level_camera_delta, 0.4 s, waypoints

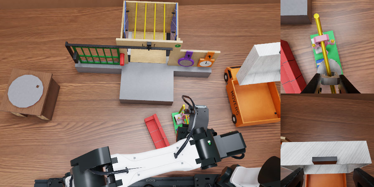R 420 553 316, -5 76 65, 99 -2 10, 59. L 157 757 143, 3 86 50, 100 0 -7, 18. Camera 893, 0 94 33, 100 0 0

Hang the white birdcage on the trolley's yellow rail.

R497508501498498502501 L500514500499501503494
